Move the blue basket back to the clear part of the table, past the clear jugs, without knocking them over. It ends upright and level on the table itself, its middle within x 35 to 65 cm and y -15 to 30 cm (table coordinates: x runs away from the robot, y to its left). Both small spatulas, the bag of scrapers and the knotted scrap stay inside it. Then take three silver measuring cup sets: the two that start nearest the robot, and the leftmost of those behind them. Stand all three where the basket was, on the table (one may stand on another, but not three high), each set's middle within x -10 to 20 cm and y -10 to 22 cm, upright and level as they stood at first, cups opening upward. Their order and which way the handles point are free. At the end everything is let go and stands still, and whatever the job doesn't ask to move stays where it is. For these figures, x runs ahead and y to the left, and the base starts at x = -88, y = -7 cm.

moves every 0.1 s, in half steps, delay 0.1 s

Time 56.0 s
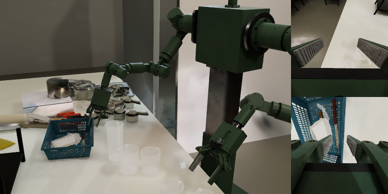C520 R427690644468595495594532515041e512620694 L547662474438568460447501584087e672628512 E500543

R501484498
hold
hold
hold
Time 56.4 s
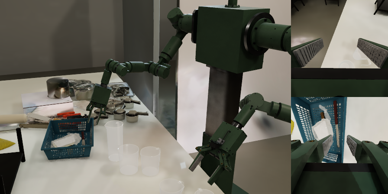C520 R427687644468595495594532515041e512620694 L547662474438568460447501584087e672628512 E500543

hold
R499502502e499502502
R497502508501496498500e500502504
R498502518504492498500e499502506
R496504526506488499500e499504509
R496506533508484498500e498504511
R496506540509482496500e497504512
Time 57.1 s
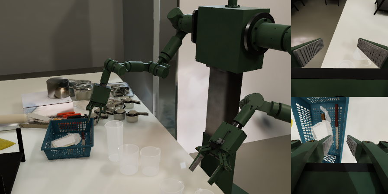C520 R426688649470595497592530525041e511620695 L547662474438568460447501584087e672628512 E500543

R495506546509478496500e496504514
R494508551510476495500e497506517
R497508554510474495500e495504516
R497506557510472495500e497506517
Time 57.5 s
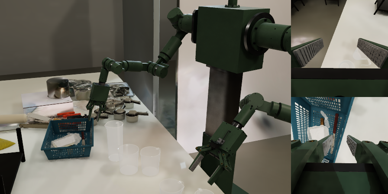C520 R425689660474597499586524545041e510621698 L547662474438568460446501584087e672628512 E500543

R500508561510470492500e496504518
R499506563510470492500e495504520
R499504566509468494500e495504520
R502506565509466494500e496506521
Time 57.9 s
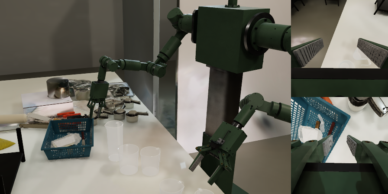C520 R425690674480598501573515567041e509622702 L547662474438568460446501584087e672628512 E500543

R505506564508468491500e495504520
R505504564508466491500e495502520
R504502561507466493500e496504521
R508502559504468493500e499504521
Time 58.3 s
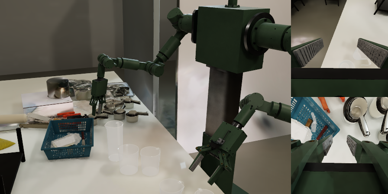C520 R427691687486599502553505585041e509623707 L547662474438568460446501584087e672628512 E500543

R509502557503470492500e500504519
R510502556503470492500e498504518
R507500549503472495500e498504518
R508502545502474497500e499504516
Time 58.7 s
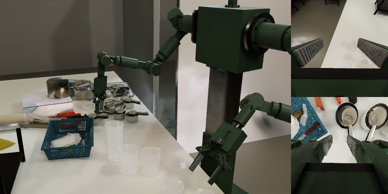C520 R429691699491600502531501595041e508623711 L547662474438568460446501584087e672628512 E500543

R510502541500476496500e500502514
R508500536500480496500e497500512
R507500530500484496500e498500511
R507500523499486497500e497500508
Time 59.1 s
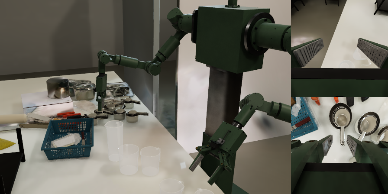C520 R431691707494600501515500599041e508624713 L547662474438568460446501584087e672628512 E500543

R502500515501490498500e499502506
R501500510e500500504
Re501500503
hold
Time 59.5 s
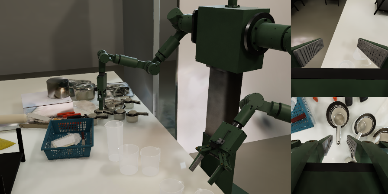C520 R431691709495600501511499599041e508624714 L547662474438568460446501584087e672628512 E500543

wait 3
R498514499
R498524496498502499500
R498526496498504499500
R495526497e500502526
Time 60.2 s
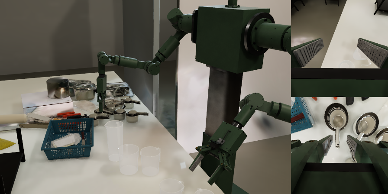C520 R431695709495600500512500599041e508624715 L547662474438568460446501584087e672628512 E500543

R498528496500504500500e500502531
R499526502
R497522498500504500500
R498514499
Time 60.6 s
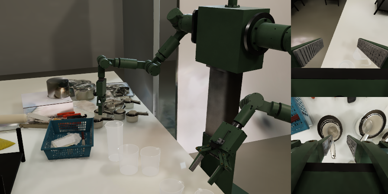C520 R430701708495600500515500599041e508624719 L547662474438568460446501584087e672628512 E500543

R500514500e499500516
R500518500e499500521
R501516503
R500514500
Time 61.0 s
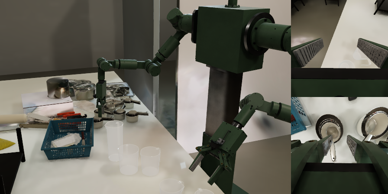C520 R430703708495600500515500599042e508624720 L547662474438568460446501584087e672628512 E500543

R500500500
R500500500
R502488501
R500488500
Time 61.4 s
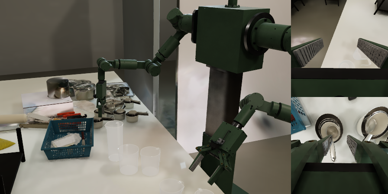C520 R430702708495600500515500599042e508624720 L547662474438568460446501584087e672628512 E500543

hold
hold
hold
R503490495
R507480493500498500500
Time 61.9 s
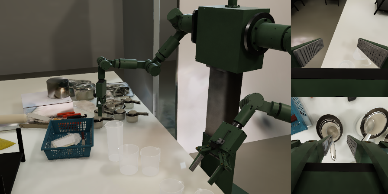C520 R430700707495600500515500599042e508624720 L547662474438568460446501584087e672628512 E500543

R510478492
R510476492
R508476491e500500514
R506484494500498500500e498500518
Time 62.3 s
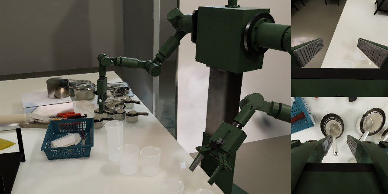C520 R432695705495600500514501599042e508624720 L547662474438568460446501584087e672628512 E500543

R507492497
R510494492
R510496492500498500500
R510498492
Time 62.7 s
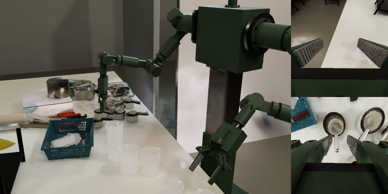C520 R434693704495600500513500599042e509624722 L547662474438568460446501584087e672628512 E500543

R509496494
R508496495500498500500e502502513
R506498494e503502514
R507498497
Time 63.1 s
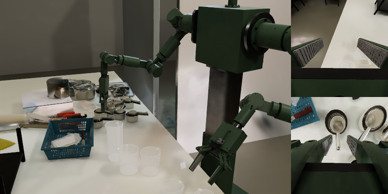C520 R436693702495600500512500599042e509625722 L547662474438568460446501584087e672628512 E500543

R506498494
R505498496
R504498498
R504500498500498500500
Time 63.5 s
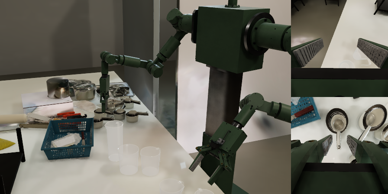C520 R437692702495600500512500599042e510625722 L547662474438568460446501584087e672628512 E500543

R504500498
R504500498
R505500496
R504498498
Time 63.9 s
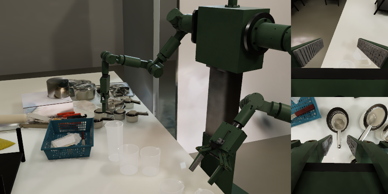C520 R438692701495600500511500599042e510625723 L547662474438568460446501584087e672628512 E500543

R504498498e500500512
R502500497e500500512
R503500499
R504498498502498501500
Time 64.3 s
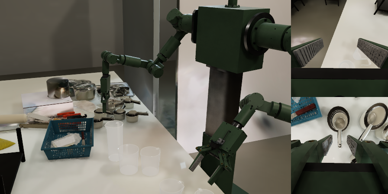C520 R438691700495600500511500599042e510625724 L547662474438568460446501584087e672628512 E500543

R504500498
R504500498
hold
hold
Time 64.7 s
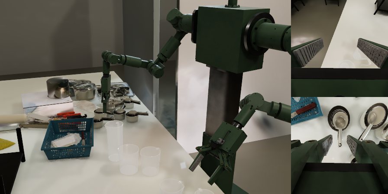C520 R439691700494600501510500600042e511626723 L547662474438568460446501584087e672628512 E500543

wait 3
R501512498
R503524499
R504528500
R503528499
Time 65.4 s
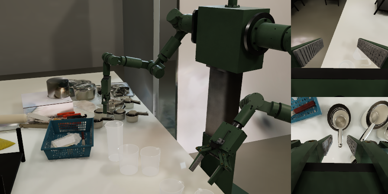C520 R439695700494600501510500600042e512626724 L547662474438568460446501584087e672628512 E500543

R503528499
R504526500
R504522500499500497500
R502516501
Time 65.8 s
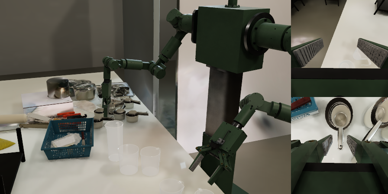C520 R440701700495600501510500599042e513627724 L547662474438568460446501584087e672628512 E500543

R500514500
R500516500
R500516500
R500514500
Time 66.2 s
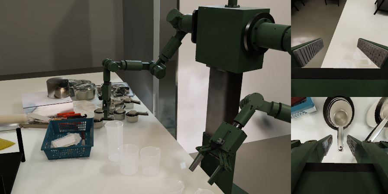C520 R440703700495600500510500599042e513627724 L547662474438568460446501584087e672628512 E500543

R500514500
R500512500
R502512501
R502510501
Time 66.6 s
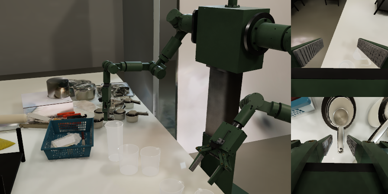C520 R440706700495600500510500599042e514627724 L547662474438568460446501584087e672628512 E500543

R500508500
R500508500
R500508500
R500508500
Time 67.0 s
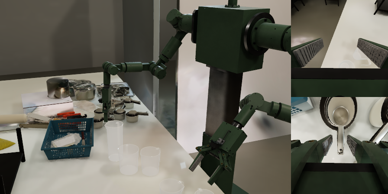C520 R440708700495600500510500599042e514627724 L547662474438568460446501584087e672628512 E500543

R500506500
R500504500e500500512
R500506500e500500512
R501506503
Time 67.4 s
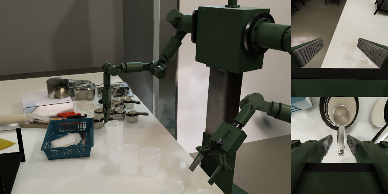C520 R440709700495600500510500600042e514627725 L547662474438568460446501584087e672628512 E500543

R500504500
R500504500
R501504498
R501506498
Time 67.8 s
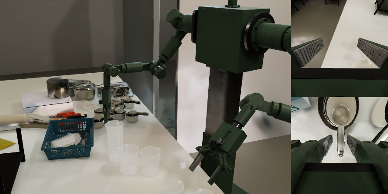C520 R440710699495600500510500600042e514627725 L547662474438568460446501584087e672628512 E500543

R500506500
R500506500
R500504500
R500504500
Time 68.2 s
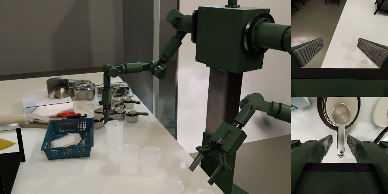C520 R440711699495600500510500600042e514627725 L547662474438568460446501584087e672628512 E500543

hold
hold
hold
hold
R500500500500500500460
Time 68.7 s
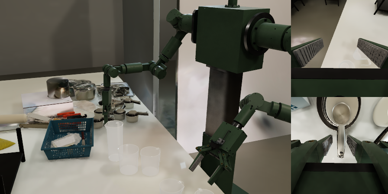C520 R440711699495600500510500599042e514627725 L547662474438568460446501584087e672628512 E500543

R500500500500500500460
R500500500499500502470
R500500500500500500483
R502500501500500500483
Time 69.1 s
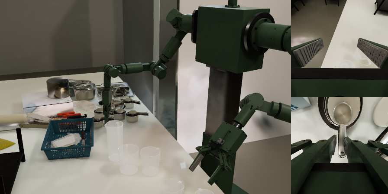C520 R440711700495600501510500600018e514627725 L547662474438568460446501584087e672628512 E500543

R500500500499500502483
hold
hold
hold
